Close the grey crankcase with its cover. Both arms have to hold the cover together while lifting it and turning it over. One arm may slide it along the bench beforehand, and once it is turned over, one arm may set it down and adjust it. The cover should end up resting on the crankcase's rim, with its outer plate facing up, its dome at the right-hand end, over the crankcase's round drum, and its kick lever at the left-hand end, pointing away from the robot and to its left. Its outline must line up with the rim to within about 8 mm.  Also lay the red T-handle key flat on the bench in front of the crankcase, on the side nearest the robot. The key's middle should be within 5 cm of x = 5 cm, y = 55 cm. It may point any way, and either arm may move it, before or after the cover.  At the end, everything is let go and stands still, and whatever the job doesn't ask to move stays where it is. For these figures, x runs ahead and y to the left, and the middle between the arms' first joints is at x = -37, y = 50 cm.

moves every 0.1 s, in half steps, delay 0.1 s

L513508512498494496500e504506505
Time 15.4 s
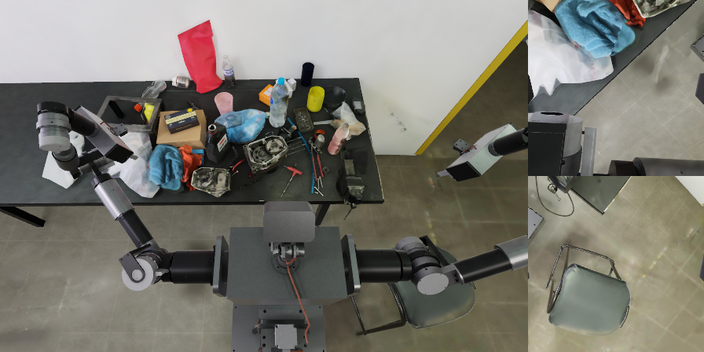C563 R631688353501595530577480561082e691676309 L387687371501595532573521435082e349696358

R499496503 L544534544494480490500e514524518
R497496503 L586566583491464482500e526544532
L615598611491452478500e538562540
L626624621492450480500e544576544
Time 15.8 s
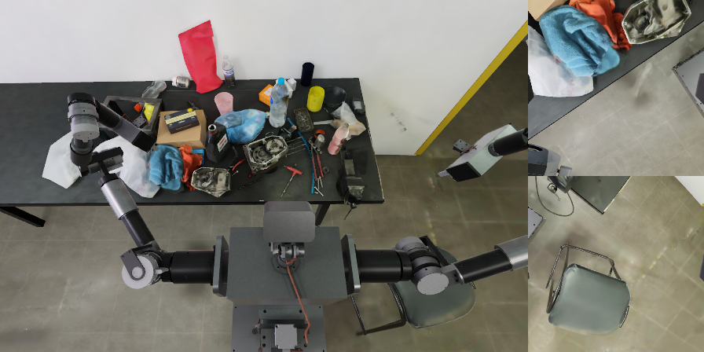C563 R631688353501595530577480561082e691676309 L405699387506595529589508455082e354702362

L626638617492452482500e548582539
L614634598496458484500e545580531
L587614570497470488500e534568520
L551574540498484494500e520544511
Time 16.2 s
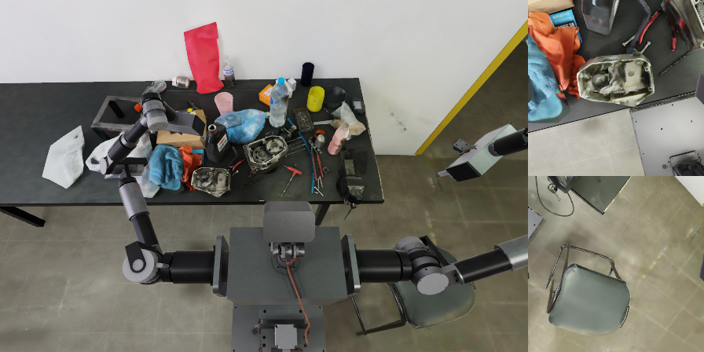C563 R630688353501595530577481561082e691676309 L430725408511595530599494484082e362715369

L512532514497494499500e508520503
L497510503
L494506500
L494504500
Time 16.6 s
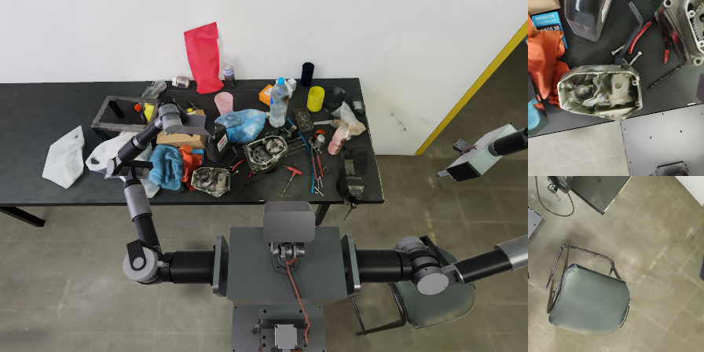C563 R630688353501595530577481561082e690675311 L433729410511595530599493486082e364719370

L494504502
L496502502
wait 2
R490502513501500497500e496494510
R465512551503500492500e479482539
R428530599508498488500e457470578
R389552630511490485500e433470616
R352578645515482483500e410480645
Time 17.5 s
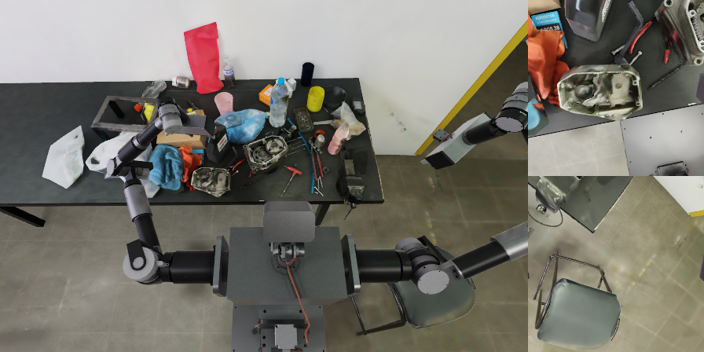C563 R616693373507593536574470561082e681672326 L433729410511595530599493486082e364720370

R316604643516474487500e389502660
R288624620515466494500e373530665
R271634584513460501500e366558653
R271630542510458509500e369576629
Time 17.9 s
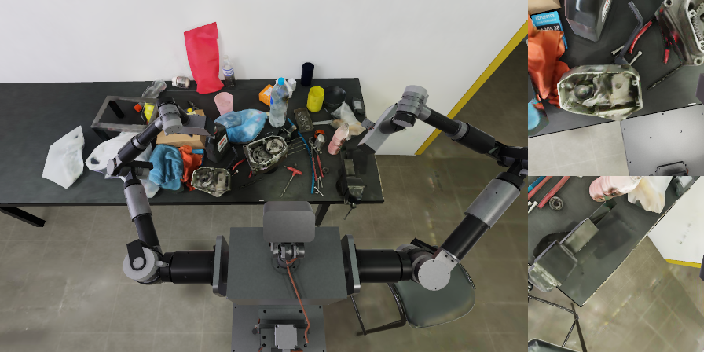C563 R572718400501586551557458571081e658676356 L433729410511595530599493486082e364720370

R293610507505462513500e383582600
R338582485503470514500e407570569
R402548482500482511500e445544535
R466518490499494503500e479518513
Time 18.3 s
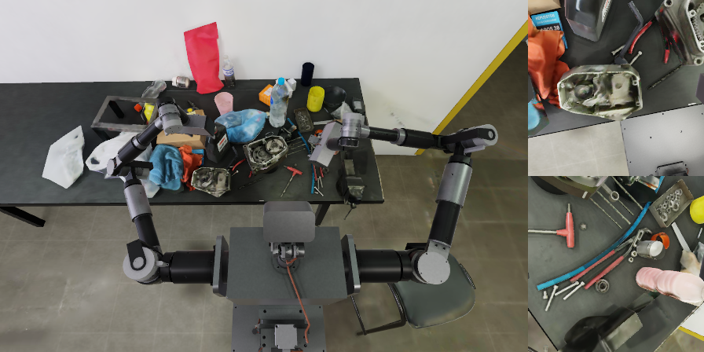C563 R537736399481584551543460581081e638689373 L433729410511595530599493486082e364720370

R495504498
hold
hold
hold
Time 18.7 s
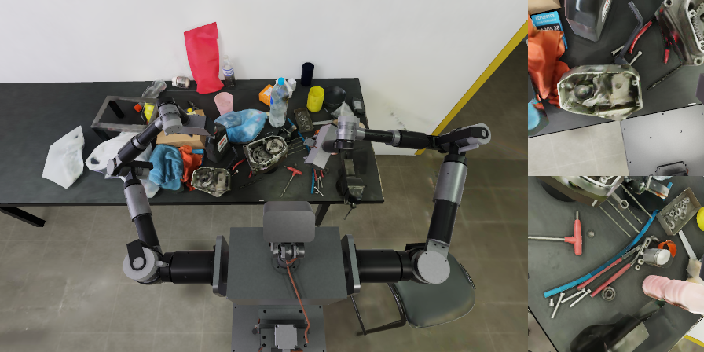C563 R537736399481584552543460581081e634693375 L433729410511595530599493486082e364720370

R480508508499496503500e490512506
R420534526499484507500e456544525
R351570542498474512500e413586540
R298606540500466515500e375622543
R267630527502462516500e354650528
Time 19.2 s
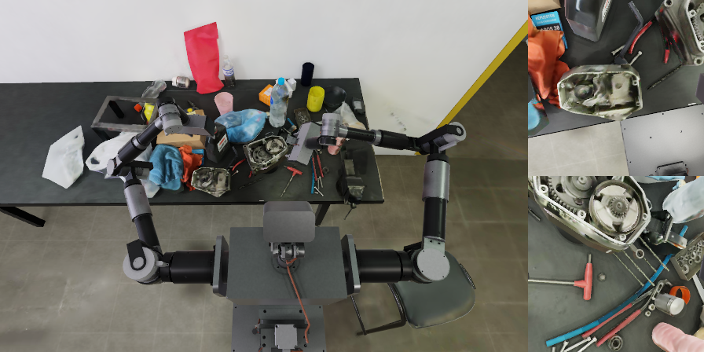C563 R507748408464580548532462587081e619708380 L433729410511595530599493486082e364720370

R258640505504462516500e341660503
R269636474506462515500e347654476
R300620455507468512500e366634458
R348592450506476510500e395600455
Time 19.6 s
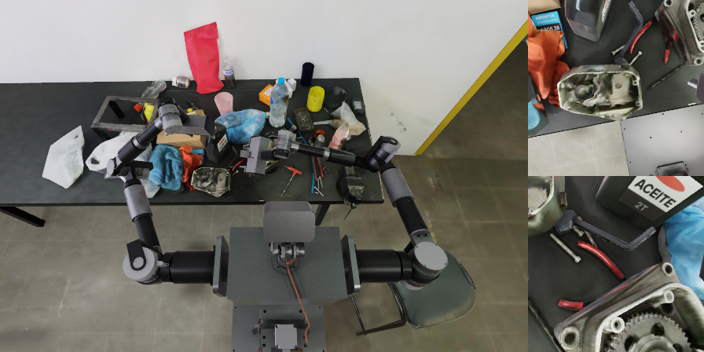C563 R458775408444572541512458590081e591736379 L433729410511595530599493486082e364720370

R408554460505486507500e437558468
R468520481e475520487
R493504494
hold
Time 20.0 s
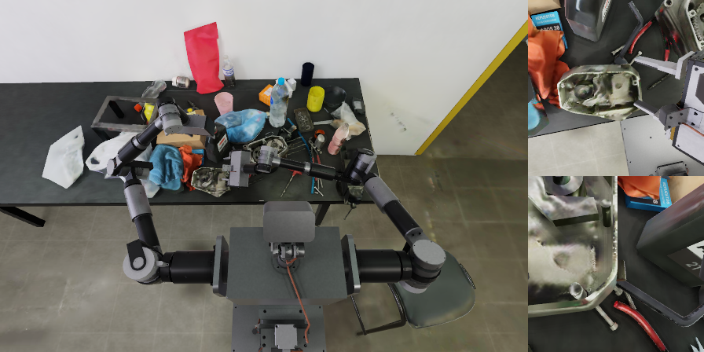C563 R447783402439570538507457590081e580746374 L433729410511595530599493486082e364721370

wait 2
L491524504494500502500e497512497
L463588515475504508500e487544488
L431660516455506512500e477578477
L406708498443506513500e472596464
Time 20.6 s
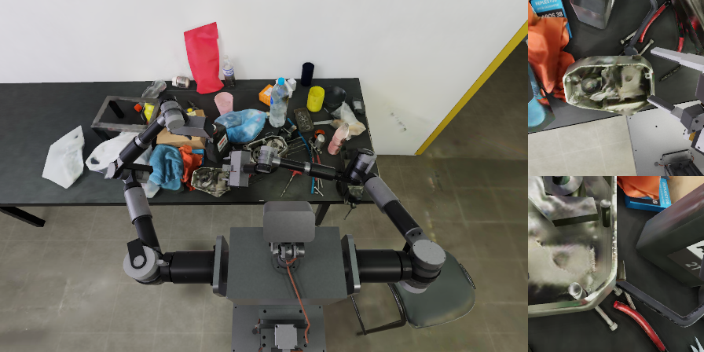C563 R447783402439570538507457590081e580746374 L425747413506599513599496484082e362729367

L399718475437506511500e472596458
L410686459447506507500e477580460
L440618464467504505500e483550470
L475546482488500503500e493520488
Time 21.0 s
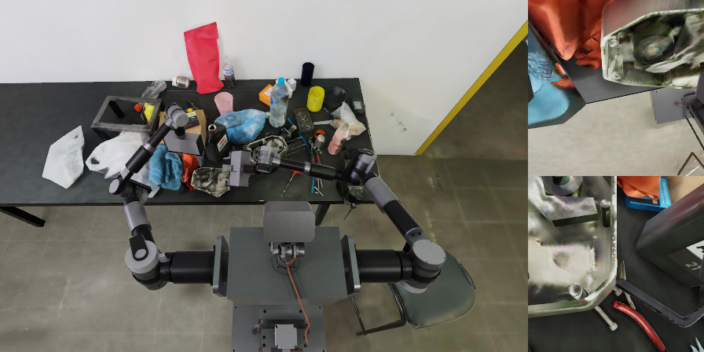C563 R447783402439570538507457590081e580746374 L406786406500597475598496482082e357744361

L497508497
hold
hold
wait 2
R495508504500500500460 L500512496500500500460
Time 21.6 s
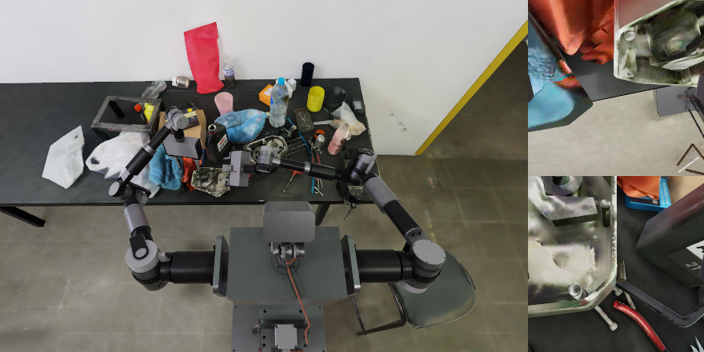C563 R447783402439570538507457590081e580747374 L406786406500597475598496482082e356746359

R489518511500500500460 L500524494500500500460
R487522512498500501482 L500526494498500501477
R490516506498500501492 L500520494498500501487
R490516506 L501520493500502500495
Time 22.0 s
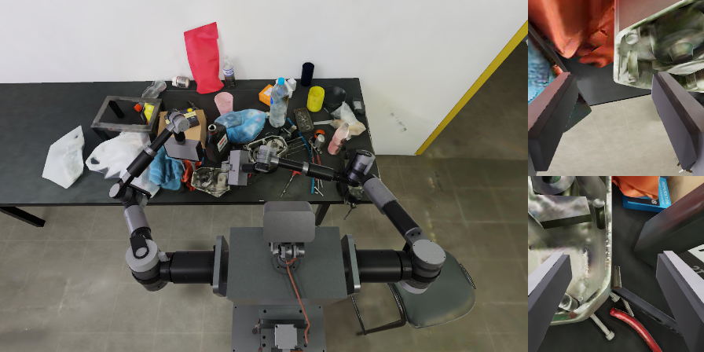C563 R444786405439569538508457590038e578748373 L406791405499597474598496481034e356748358

R487518510 L501524493
R489518509 L500524494
R490516508 L500520494
R490514506 L500518494
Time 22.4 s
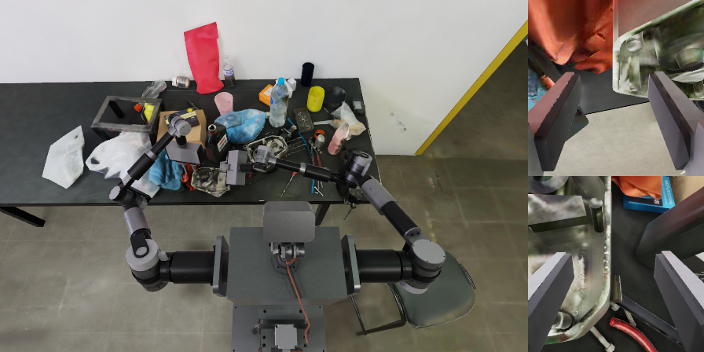C563 R442790407439569538508457590038e576749372 L406796404499597475598496481033e355750356

R490512506 L500518496
R489512505 L500516496
R491510504 L500514496
R493508503 L498514496
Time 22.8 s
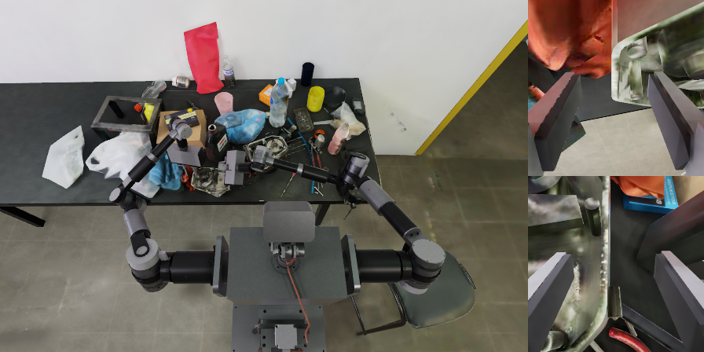C563 R440792408439569538508457590038e574750371 L406798403499597475598496481033e355752355

R493508505 L498512496
R494508502 L498508496
R494506502 L501508497
R494506502 L501508497
